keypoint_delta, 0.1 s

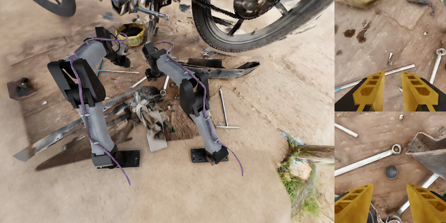R -74 539 448, -17 92 36, 91 0 42, 61. L -272 512 530, 17 86 48, 95 0 -32, 28. Camera 589, 2 94 33, 100 -2 0

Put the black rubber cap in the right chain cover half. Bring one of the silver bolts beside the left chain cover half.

R496523513501498507493499503 L478521503522488500537488511
